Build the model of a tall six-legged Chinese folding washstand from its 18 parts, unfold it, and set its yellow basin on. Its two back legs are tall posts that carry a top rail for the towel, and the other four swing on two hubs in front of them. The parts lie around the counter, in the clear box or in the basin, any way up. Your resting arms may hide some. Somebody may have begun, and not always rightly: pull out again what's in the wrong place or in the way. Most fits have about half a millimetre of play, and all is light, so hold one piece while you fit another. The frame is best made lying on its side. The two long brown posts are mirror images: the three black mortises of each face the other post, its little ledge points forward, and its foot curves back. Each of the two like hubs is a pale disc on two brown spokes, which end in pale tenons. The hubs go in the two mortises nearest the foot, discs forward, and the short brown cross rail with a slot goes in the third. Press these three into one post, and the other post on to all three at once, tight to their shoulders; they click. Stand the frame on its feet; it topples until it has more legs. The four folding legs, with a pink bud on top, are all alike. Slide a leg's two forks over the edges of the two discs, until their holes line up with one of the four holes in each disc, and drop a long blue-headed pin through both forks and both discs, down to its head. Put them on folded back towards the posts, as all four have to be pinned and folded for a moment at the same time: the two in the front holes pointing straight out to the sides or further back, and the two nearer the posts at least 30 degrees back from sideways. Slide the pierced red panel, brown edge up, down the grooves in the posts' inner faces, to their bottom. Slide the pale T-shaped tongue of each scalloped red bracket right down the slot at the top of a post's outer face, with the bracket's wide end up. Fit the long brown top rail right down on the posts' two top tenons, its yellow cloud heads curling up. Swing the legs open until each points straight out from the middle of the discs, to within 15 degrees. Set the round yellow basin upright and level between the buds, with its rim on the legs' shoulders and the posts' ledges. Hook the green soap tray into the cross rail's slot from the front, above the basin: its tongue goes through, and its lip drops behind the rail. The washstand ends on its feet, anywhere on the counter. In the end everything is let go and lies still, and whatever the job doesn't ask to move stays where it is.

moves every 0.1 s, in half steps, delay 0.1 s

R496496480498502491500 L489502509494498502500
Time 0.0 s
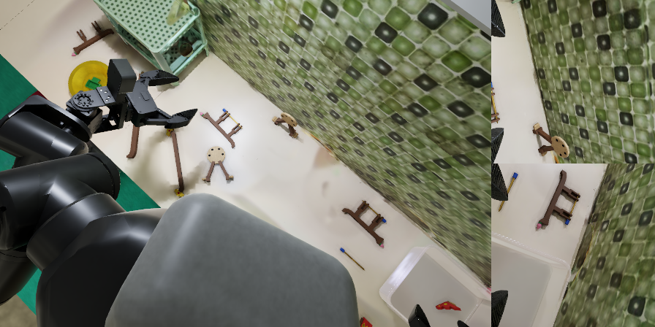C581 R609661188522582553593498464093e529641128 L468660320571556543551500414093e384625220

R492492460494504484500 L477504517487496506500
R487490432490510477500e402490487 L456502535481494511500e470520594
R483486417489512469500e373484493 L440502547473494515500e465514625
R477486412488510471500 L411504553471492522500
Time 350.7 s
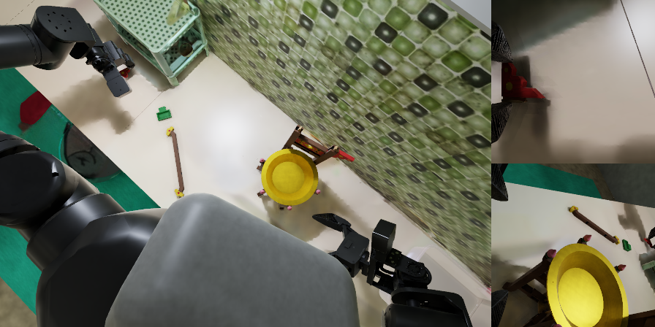C581 R534675234429559539567538563091e564624128 L397708362489597524412502453042e375584292

R493484492548454461489 L439440497526516481490
R492482494550450463487 L438444477523524483490
R495484494547450462491e498492491 L451448468521530485490
R500486497547450462487e499500498 L499452453511538491490
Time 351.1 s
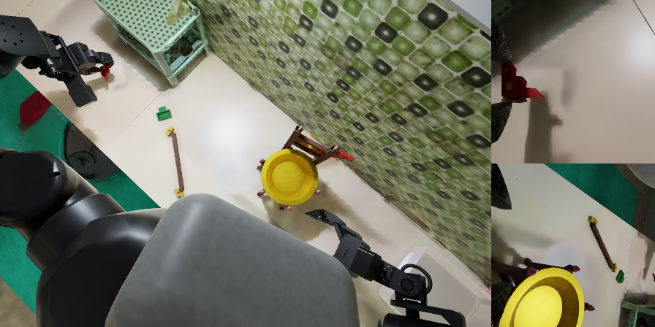C581 R532670233433564538544493590076e566618124 L387696360507592539407520470042e367577277

R500482500548450464491 L530454440500544500490
R503482500547448462487 L582452432490556501490
R503482500547448460491 L598454426485560505490
R503482503545446461487 L610452426486562502490
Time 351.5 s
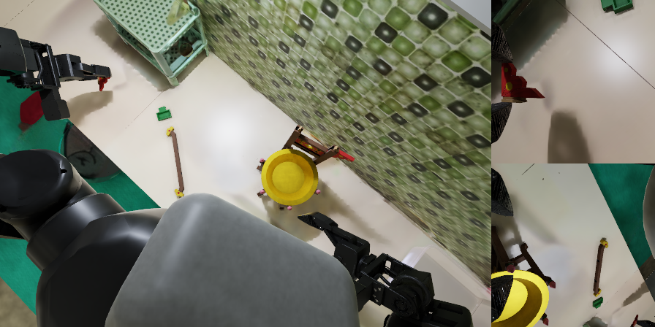C581 R531666233437569536500454589063e567618126 L395688346521593531402521503042e365569269

R502480506545446464491 L612452425489562499490
R504478507545444461487 L609452424490564495490
R504476507544444462491 L611454420491564492490
R502474509542442463487e523526554 L608454423494564490490
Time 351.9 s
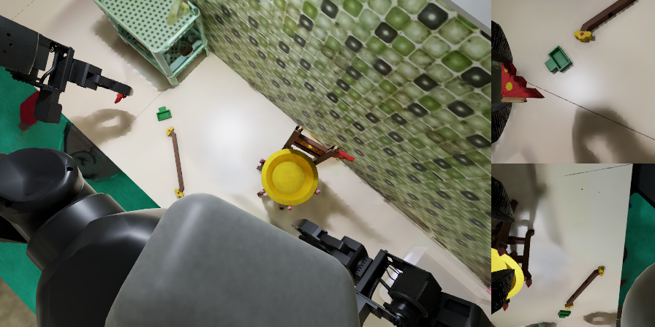C581 R531663232442574535453435559050e571620132 L417679330532594510413525543043e367564270

R501476510541442462491e524526561 L614454420494564487490
R495474512541440462487 L612456422496562483490
R492472512538438462491 L614456420497562479490
R492470512532440464487 L612454419499562474490
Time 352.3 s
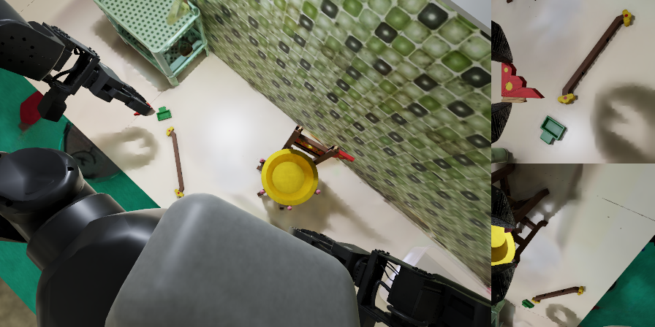C581 R529658233448579533420442512037e576624145 L438671313541590489443535574043e368563274

R491472511531442465491 L614454418499562472490
R489474509526446469490 L611454417502558469490
R491476508522452473494 L611454417502556466490
R492480507519454476494 L610454416504554462490
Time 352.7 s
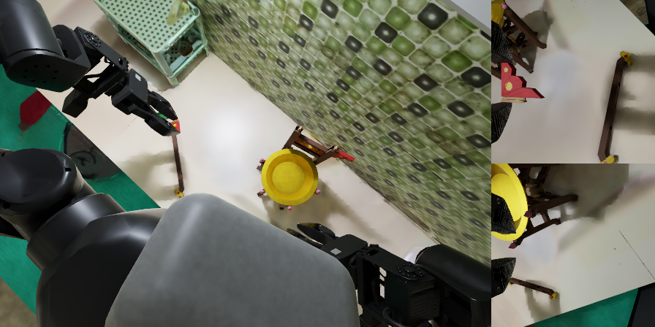C581 R527653234454584529413463468025e584621160 L460662296550581469486543589043e369567279

R491480505519456476500 L610454416504554459490
R502478506521452472500 L603460414503550458490
R500478506521448472500 L600462419503548455490
R500478506521446472500e529408533 L585470427501544455490
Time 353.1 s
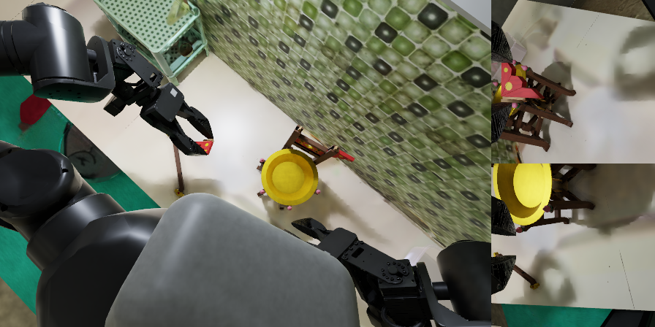C581 R524650235457587525424481438021e593607169 L482653281557566452531536588042e373573288

R498476504521444472500e519424531 L576476435499542453490
R495476504521444472500 L565486447498538452490
R493476504520446475500 L559492452496534453490
R490476504519444476500e507450499 L556496454497530450490
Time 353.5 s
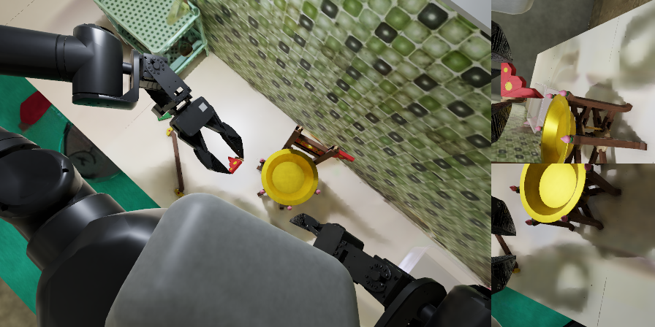C581 R524646236464591521451501413021e596593175 L497648269561546435565518574043e381582300

R489478502516438476500 L556494454497528447490
R496482495515432471500 L556496454497524447490
R495484494512430471500e500420476 L557496456498522446490
R498478501512432474500 L554498459498516449490
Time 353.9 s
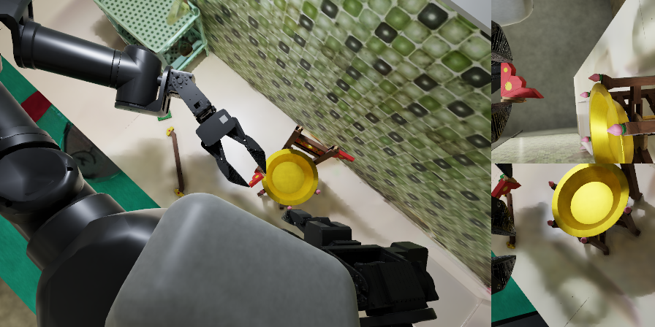C581 R520640237469593518497518402021e597582174 L509645260561521423579488560043e395594312

R499468517512430477500 L551498461496512453490
R506470540510436484500 L538498470497508463490
R504474557506442489500 L529498478498506473490
R507496563503458495500 L516498491498502486490
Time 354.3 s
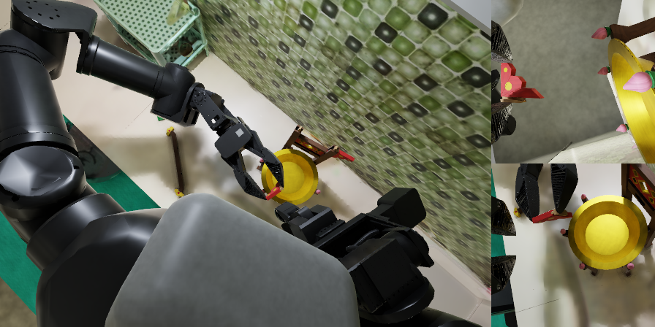C581 R518634242475596512548523415021e597574176 L518645253558501419576465554043e410606318

R506514559502470496500e495482552 L507498496
R502528536499484498500e493476535
R504528523
R502518509
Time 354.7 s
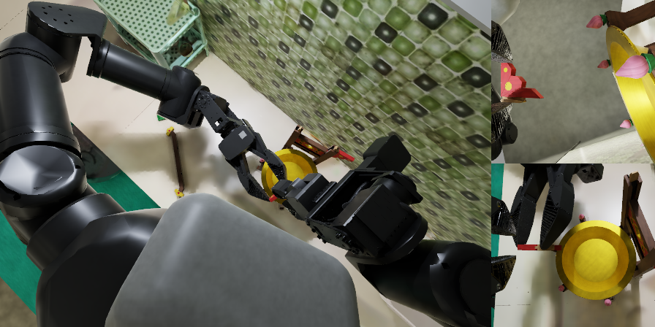C581 R519637251475596509564523426021e596572184 L519645253558499418575463554043e413609318

R501506504
R501500502
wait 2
R499506498
R497514497500502497500
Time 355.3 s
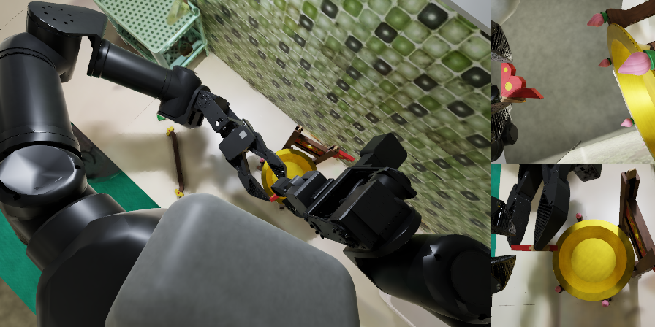C581 R519638252475597509564523426021e596572185 L519644253558499418575462554043e413609318

R493524495502504496500e497480508
R489530494e495474512
R493530495
R494530500
